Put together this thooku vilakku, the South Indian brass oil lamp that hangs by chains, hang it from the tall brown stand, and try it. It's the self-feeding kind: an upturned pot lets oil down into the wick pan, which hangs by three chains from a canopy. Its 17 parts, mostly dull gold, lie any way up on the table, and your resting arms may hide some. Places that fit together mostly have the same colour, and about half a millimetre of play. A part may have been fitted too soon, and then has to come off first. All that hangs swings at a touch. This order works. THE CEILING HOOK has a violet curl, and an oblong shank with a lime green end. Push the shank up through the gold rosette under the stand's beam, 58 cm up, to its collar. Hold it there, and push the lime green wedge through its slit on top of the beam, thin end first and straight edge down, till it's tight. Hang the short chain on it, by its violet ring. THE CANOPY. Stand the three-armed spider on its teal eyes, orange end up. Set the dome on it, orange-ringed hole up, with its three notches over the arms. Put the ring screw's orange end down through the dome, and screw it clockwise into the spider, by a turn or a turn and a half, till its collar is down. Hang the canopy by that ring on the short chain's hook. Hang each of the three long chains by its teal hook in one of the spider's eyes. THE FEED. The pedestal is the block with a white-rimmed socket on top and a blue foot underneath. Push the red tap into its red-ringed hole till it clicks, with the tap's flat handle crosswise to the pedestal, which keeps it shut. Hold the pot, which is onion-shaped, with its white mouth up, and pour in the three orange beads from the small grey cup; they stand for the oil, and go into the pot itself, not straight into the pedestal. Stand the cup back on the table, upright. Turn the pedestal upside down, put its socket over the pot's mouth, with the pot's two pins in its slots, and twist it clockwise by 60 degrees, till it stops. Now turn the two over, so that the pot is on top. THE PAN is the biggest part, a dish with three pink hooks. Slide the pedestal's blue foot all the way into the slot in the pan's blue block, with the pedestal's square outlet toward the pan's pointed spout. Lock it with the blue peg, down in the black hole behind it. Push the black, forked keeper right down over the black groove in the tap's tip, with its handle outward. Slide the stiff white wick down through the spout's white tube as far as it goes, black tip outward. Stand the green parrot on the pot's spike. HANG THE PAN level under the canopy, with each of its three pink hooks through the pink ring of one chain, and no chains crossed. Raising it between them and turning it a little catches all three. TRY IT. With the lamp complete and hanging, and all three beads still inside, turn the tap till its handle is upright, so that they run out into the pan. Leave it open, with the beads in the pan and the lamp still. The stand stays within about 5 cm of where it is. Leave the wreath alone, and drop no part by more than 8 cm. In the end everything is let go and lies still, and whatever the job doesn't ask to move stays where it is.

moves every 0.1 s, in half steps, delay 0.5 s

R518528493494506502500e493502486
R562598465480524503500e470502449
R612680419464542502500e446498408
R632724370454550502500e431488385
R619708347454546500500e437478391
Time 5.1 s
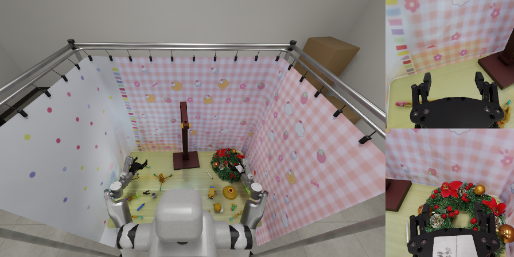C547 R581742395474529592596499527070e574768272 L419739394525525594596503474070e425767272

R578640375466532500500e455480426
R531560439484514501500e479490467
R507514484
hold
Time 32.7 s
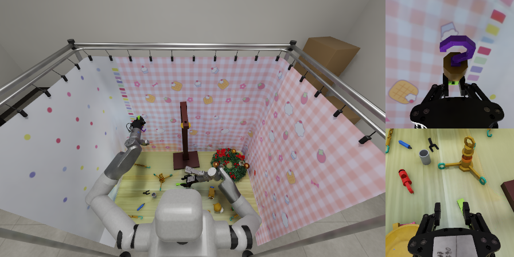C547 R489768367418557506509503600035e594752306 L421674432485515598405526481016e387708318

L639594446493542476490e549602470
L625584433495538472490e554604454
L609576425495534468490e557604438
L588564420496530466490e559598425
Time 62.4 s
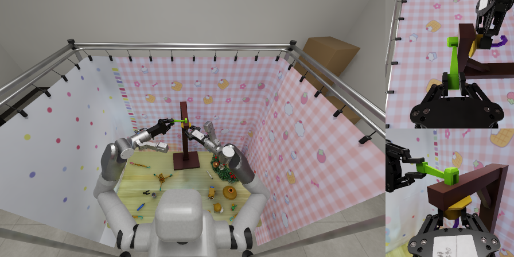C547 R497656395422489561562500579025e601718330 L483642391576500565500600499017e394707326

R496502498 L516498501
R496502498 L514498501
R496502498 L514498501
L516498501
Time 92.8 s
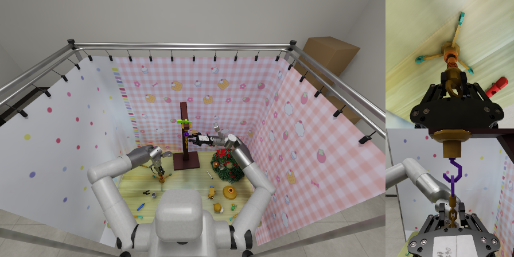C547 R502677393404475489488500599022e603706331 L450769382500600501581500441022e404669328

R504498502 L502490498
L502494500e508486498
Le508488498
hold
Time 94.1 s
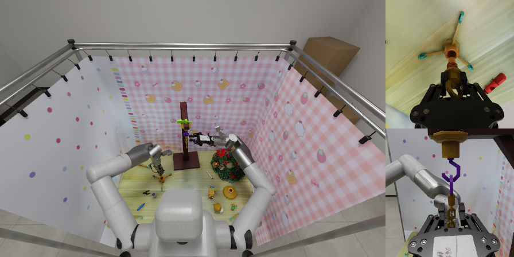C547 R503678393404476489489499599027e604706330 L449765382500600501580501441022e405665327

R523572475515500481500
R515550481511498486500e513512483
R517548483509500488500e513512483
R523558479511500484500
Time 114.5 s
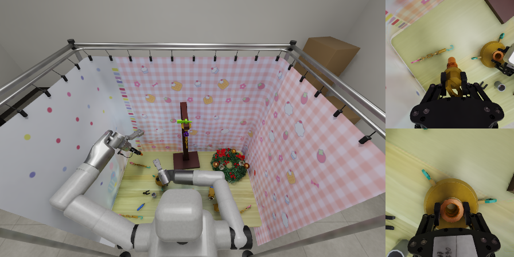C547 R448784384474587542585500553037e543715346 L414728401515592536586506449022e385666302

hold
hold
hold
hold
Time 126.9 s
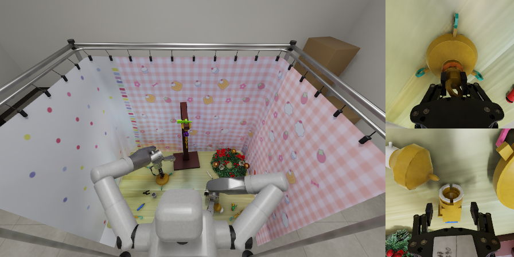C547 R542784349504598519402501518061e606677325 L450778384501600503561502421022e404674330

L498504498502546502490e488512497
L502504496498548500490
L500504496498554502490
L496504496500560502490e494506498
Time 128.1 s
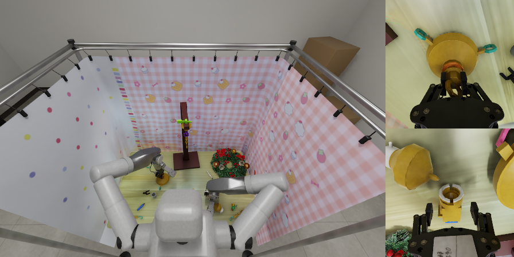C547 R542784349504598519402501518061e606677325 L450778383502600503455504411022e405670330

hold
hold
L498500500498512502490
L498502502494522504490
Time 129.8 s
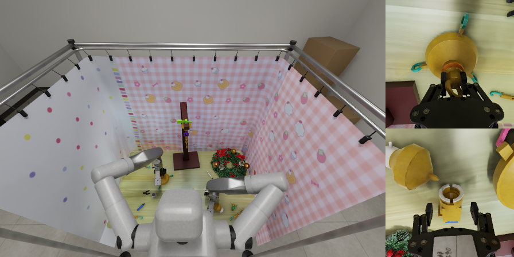C547 R542784349504598519402501518061e606677325 L450779384499600501400499494022e403676331

L504502496500532498490e496506500
L504502496500528498490e500498500
L502502494498526500490
L502502496498526500490
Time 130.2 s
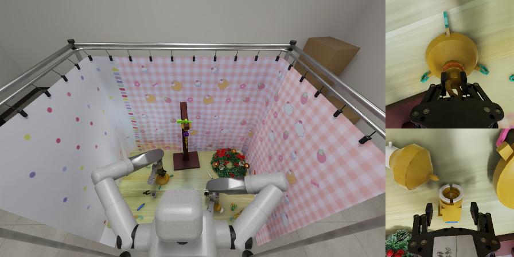C547 R542784349504598519402501518061e606677325 L450779384499600500406499533022e402680331

L502502496498524498490
L502502496498520498490e506486500
L502502494498520500490
L502502494500524500490
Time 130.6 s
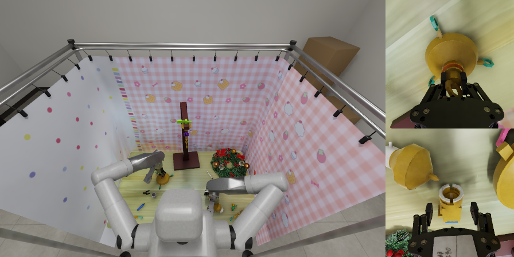C547 R542784349504598519402501518061e606677325 L450779384500600501415500552022e401682331

L502500496500524500490
L502500494498526500490e526454505
L502502496498530500490e534444505
L496500496500534502490
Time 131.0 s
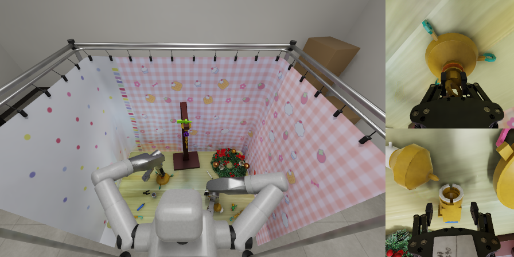C547 R542784349504598519402501518061e606677325 L450779384501600501427500568022e401682331

L494500496500536502490
L496500496500536502490
L498500498500536502490
L498500498500538502490
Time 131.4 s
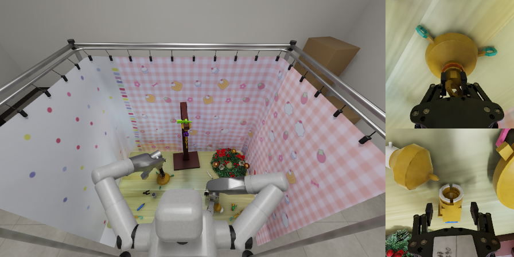C547 R542784349504598519402501518061e606677325 L451779384502600501441500581022e403678331

L498502498500540502490e498504500
L498502498500548502490e494508500
L502506496498552498490
L502506496498554500490
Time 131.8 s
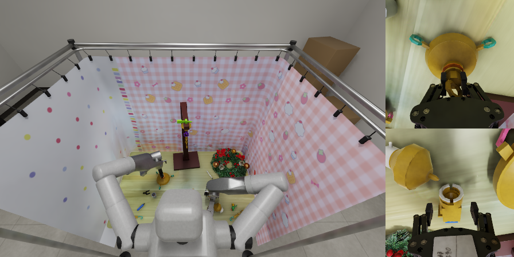C547 R542784349504598519402501518061e606677325 L451779384501600501464500593022e407672332

L500502494498554500490
L500500494498554500490
L500500494498552502490
L500500496500528502490
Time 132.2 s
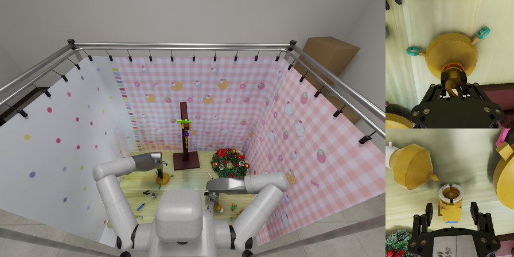C547 R542784349504598519402501518061e606677325 L450779384500600501497499600022e407671332

L500504498500506500490
L500504498
L500504498
L500500500
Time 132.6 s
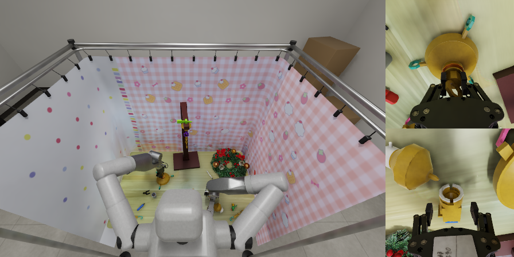C547 R542784349504598519402501518061e606677325 L451779384501600501532499595022e409669332

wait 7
L500500500500500500531
L500500500500500500531
L500500500500500500523
L500500500500500500506
hold
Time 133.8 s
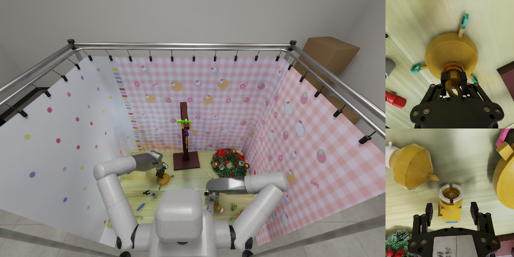C547 R542784349504598519402501518061e606677325 L451780384500600500543499590022e409669332

hold
hold
hold
hold
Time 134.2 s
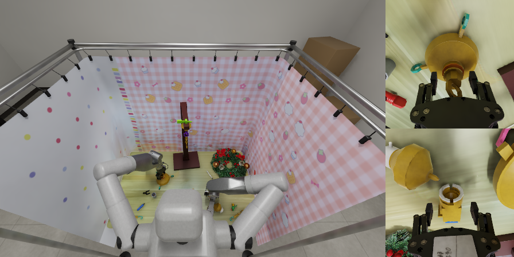C547 R542784349504598519402501518061e606677325 L451780384500600500543500590051e409669332

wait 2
L500500500500466500500
L500500500500432500500
L502500500500424500500
L502500500500426500500
L502500500500426500500
L502500500500426498500e472542499
L502500500500440498500e476538499
L502502500500452498500
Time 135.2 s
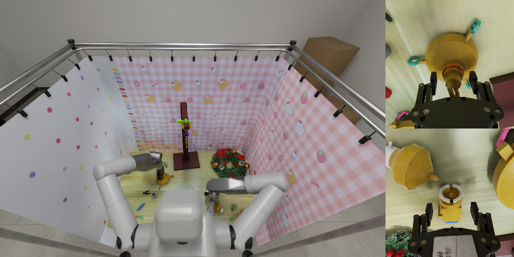C547 R542784349504598519402501518061e606677325 L450780384500600500512500599052e408670332

L502500502500460500500
L502502500500464500500e500504502
L502500500500466500500e510484502
L494498506502468504500
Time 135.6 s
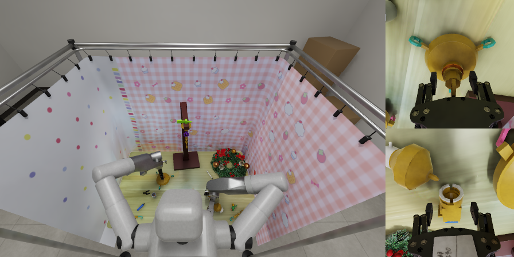C547 R542784349504598519402501518061e606677325 L450780384500600500459500591052e404676332

L496498506502466502500
L498500502500464500500e518470503
L498498504500460502500e524462503
L492496506502458504500
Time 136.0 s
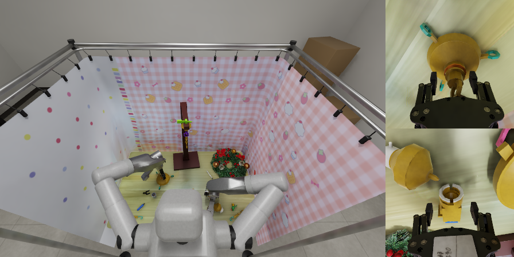C547 R542784349504598519402501518061e606677325 L451780383501600499433501574052e402680331

L494498504502454504500
L494498502500450504500
L494498502500436502500e500498498
L494498504502424502500e488508495
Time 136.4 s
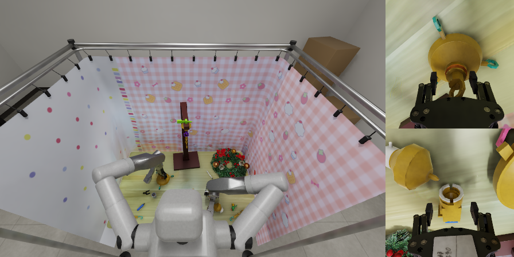C547 R542784349504598519402501518061e606677325 L451780383502600499416502553052e404676332

L498502498500420500500
L500502496498420500500
L496500498498420502500
L498498500500420502500e480524497
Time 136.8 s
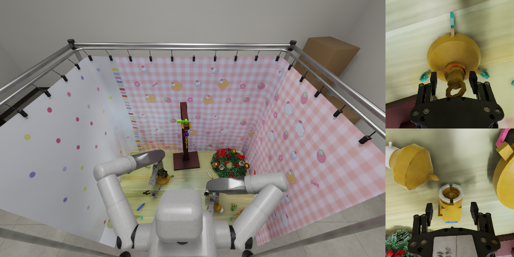C547 R542784349504598519402501518061e606677325 L451780384501600500402501518052e408671332

L500498498500422502500e476530495
L506502494498422496500
L504502496500422498500
L500500498500422500500
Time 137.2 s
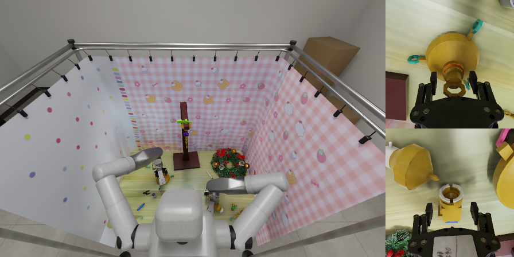C547 R542784349504598519402501518061e606677325 L450780384501600500409501458052e406673331

L502500498498422500500
L502500500500422498500
L502500500500422498500
L502502496498422498500
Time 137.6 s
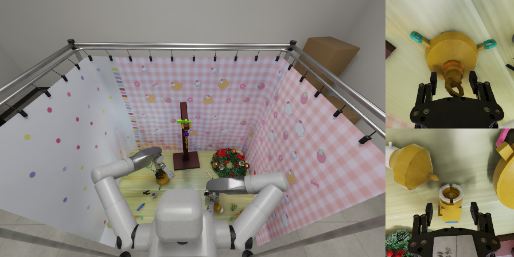C547 R542784349504598519402501518061e606677325 L450780384500600501449501414052e403676331

L504502498500456500500
L504502498500490500500e502502502
L504500498e504492502
hold
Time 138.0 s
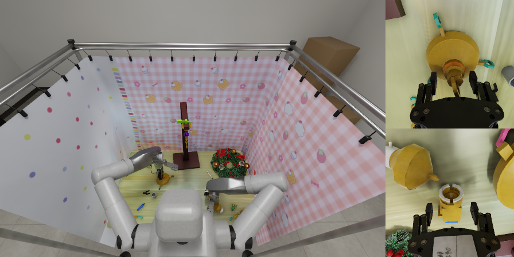C547 R542784349504598519402501518061e606677325 L450779384500600501507501400052e402679331

hold
hold
hold
hold
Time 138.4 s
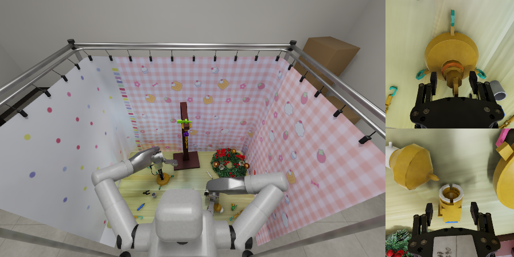C547 R542784349504598519402501518061e606677325 L450780383500600500533500406052e400683331

hold
L502498502498500500482
L504498502498500500482
L502498502500500500464
L500500500500498500474
L500500500500498500485
L500500500500500500489
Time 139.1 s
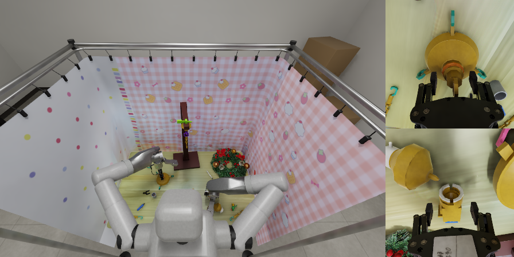C547 R542784349504598519402501518061e606677325 L450780383500600500533500405049e401683331

L500500500500500500489
L498500500500500500489
hold
hold
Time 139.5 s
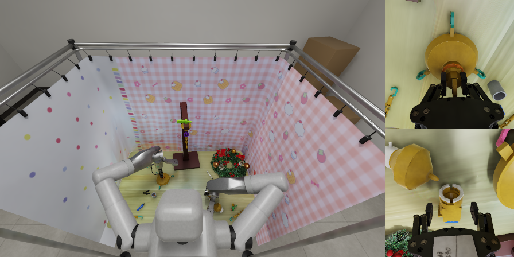C547 R542784349504598519402501518061e606677325 L451779384500600500533500406022e402682332

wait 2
L502500500498512500490
L502502502498522500490
L502502502500538502490
L500502500500552502490
L498502498500558502490
L498502498498558500490
L498502498498558500490
L498504498500556500490
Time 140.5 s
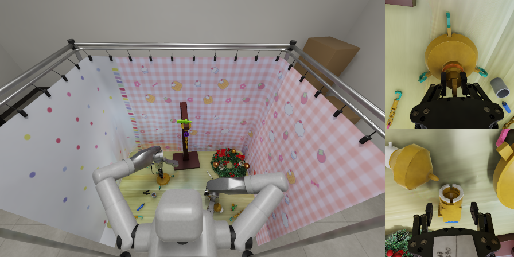C547 R542784349504598519402501518061e606677325 L451780384500600499521499402022e403681332

L498504498500556500490
L498504498500556502490
L500504498500556502490
L500504498498556500490
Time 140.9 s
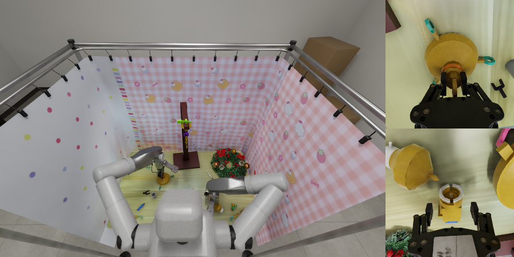C547 R542784349504598519402501518061e606677325 L451780384500600499479499402022e405677332

L500502498498556500490e494510500
L498504500500554500490e492514500
L500504498498554498490
L502506498498556498490
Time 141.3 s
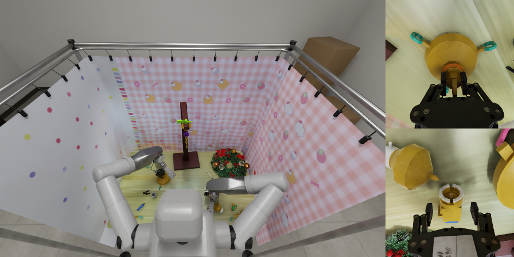C547 R542784349504598519402501518061e606677325 L451780384500600500440500420022e405676332

L502508498500556500490
L502508498500556500490
L502504496498558500490e492520502
L502502496498558500490e490524500
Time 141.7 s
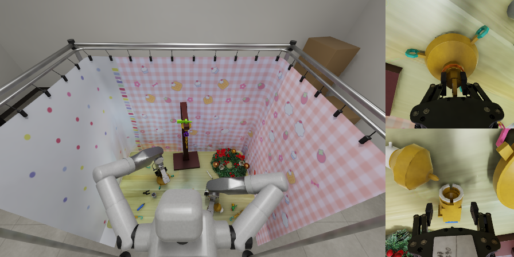C547 R542784349504598519402501518061e606677325 L451780384499600499412499452022e405677332

L502502498498554498490
L504504498498552498490
L504504498498546498490
L504506496498538498490
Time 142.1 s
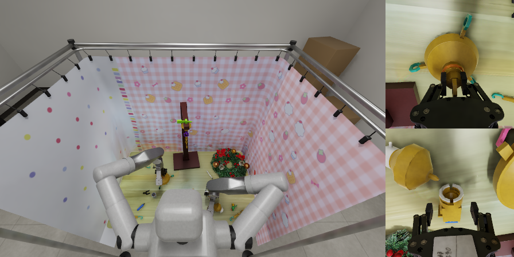C547 R542784349504598519402501518061e606677325 L451780385499600500400499493022e405677332

L504506496498532498490e498506500
L504506496498530498490e502498502
L502502496498526500490
L502500496498524500490
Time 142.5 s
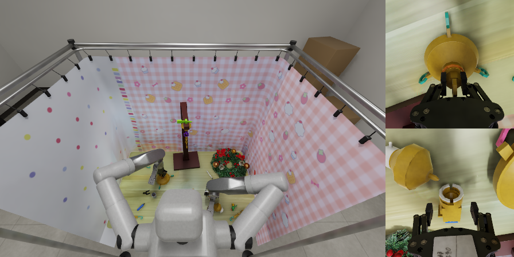C547 R542784349504598519402501518061e606677325 L451780385498600500406499534022e403681332

L502502496498522498490
L502502496498522498490
L502504496498522500490
L502504496498524500490
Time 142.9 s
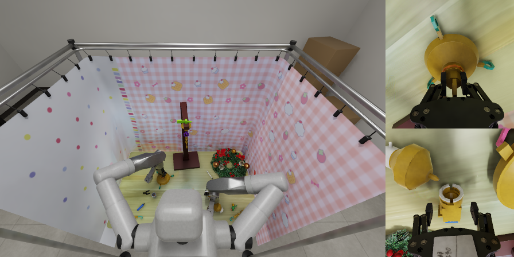C547 R542784349504598519402501518061e606677325 L451781385499600500417499556022e402683332

L502504494498528500490e524460505
L504504494500528500490e530448505
L498504494500534502490
L498504494498536500490
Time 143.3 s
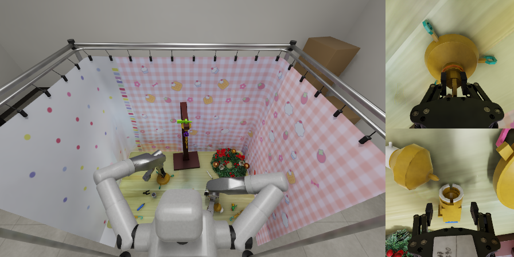C547 R542784349504598519402501518061e606677325 L451781385500600499428500569022e403683332

L498504494498536502490
L498502494498538502490
L498502494498540500490
L498502494498540500490
